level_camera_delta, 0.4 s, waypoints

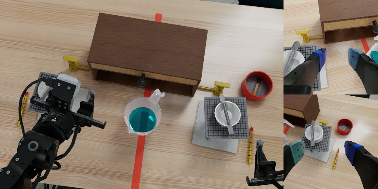R 261 648 119, -9 51 86, 99 0 11, 59. L -132 727 248, 28 57 77, 94 0 -34, 32. Camera 899, 0 95 31, 100 0 0

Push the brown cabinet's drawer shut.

R501500500500500500511 L402444469504502499526
